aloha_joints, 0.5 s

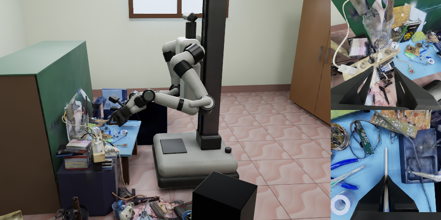R joints 22 -6 9 -107 -9 59 -1, 464 -235 17, 45 -11 -89, -23 -97 1, 6. L joints 28 42 22 -143 28 52 -23, 480 247 241, 72 -33 -61, -42 -91 0, 50. Torso joints 249. Base. Camera 374 1709 830, -11 -93 -34, -99 12 0
[0.484, 0.734, 0.386, -2.491, 0.483, 0.903, -0.401, 0.56, 0.375, -0.106, 0.151, -1.861, -0.162, 1.026, -0.014, 0.06, 0.249, 0.000, 0.000, 0.000]

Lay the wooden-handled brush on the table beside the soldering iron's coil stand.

[0.484, 0.734, 0.386, -2.491, 0.483, 0.903, -0.401, 0.58, 0.373, -0.107, 0.152, -1.860, -0.158, 1.023, -0.015, 0.23, 0.249, 0.000, 0.000, 0.000]
